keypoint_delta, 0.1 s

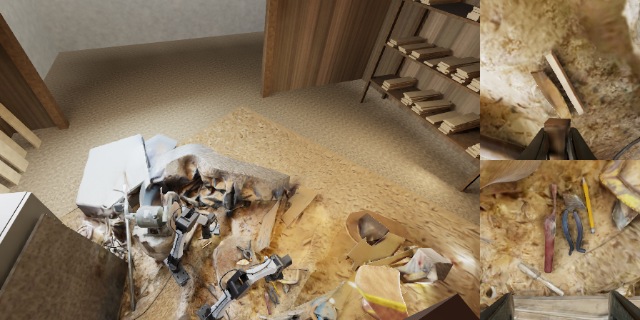R 195 1568 510, -2 100 0, 98 2 22, 59. L -248 1733 863, -1 100 1, 21 1 -98, 15. Camera 1662, 0 72 70, 100 0 0

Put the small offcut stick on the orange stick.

R501497499497501502506499503 L501501501502501505505501496
